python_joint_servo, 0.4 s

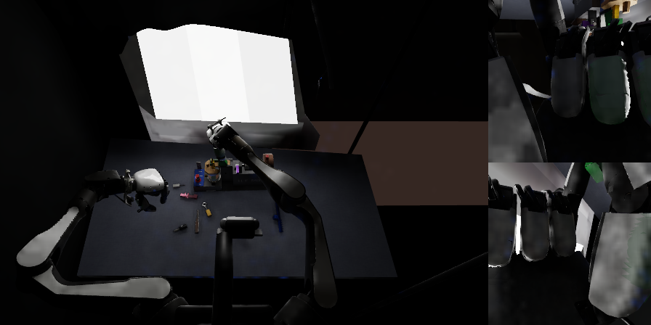R joints 2 -123 125 -26 -49 -39, 566 69 176, -27 23 -93, -96 -14 25, 16, tips 29 95 69, 32 53 72, 19 75 5, 35 73 -7, 50 72 -24. L joints 30 -28 69 -96 54 154, 347 286 173, -48 -50 -72, 72 -70 0, 23, tips 38 -102 66, 38 -54 68, 19 -76 8, 34 -73 -5, 46 -74 -24. Camera -130 -3 1137, 57 -1 -82, 0 -100 2
right.servo_j([0.041, -2.144, 2.185, -0.452, -0.857, -0.681])
right.gripper.move(0.016)
right.move_thumb(0.029, 0.095, 0.069)
right.move_index(0.032, 0.053, 0.072)
right.move_middle(0.019, 0.075, 0.005)
right.move_ring(0.035, 0.073, -0.007)
right.move_little(0.050, 0.072, -0.024)
left.servo_j([0.521, -0.494, 1.197, -1.670, 0.947, 2.696])
left.gripper.move(0.023)
left.move_thumb(0.038, -0.102, 0.066)
left.move_index(0.038, -0.054, 0.068)
left.move_middle(0.019, -0.076, 0.008)
left.move_ring(0.034, -0.073, -0.005)
left.move_little(0.046, -0.074, -0.024)

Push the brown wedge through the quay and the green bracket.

right.servo_j([0.090, -1.847, 1.791, -0.509, -0.711, -0.624])
right.gripper.move(0.029)
right.move_thumb(0.029, 0.097, 0.069)
right.move_index(0.032, 0.051, 0.073)
left.servo_j([0.344, -0.608, 0.964, -1.419, 0.662, 2.698])
left.gripper.move(0.029)
left.move_index(0.037, -0.055, 0.068)
